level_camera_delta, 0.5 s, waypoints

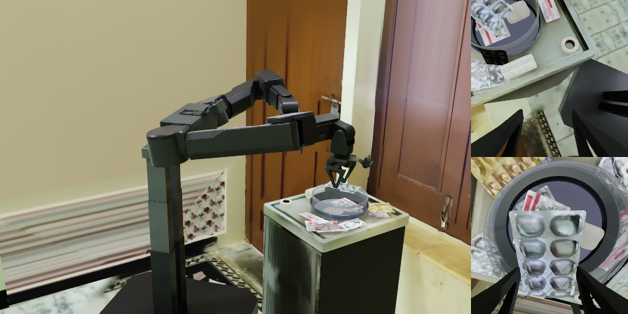R 354 709 1695, -2 100 -5, -56 -5 -82, 63. L 212 662 1869, 7 82 -56, -99 -1 -13, 54. Base. Camera 804, 0 34 94, 100 0 0

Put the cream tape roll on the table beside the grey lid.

R500519499500500499495 L500501500500500500499 B500500500
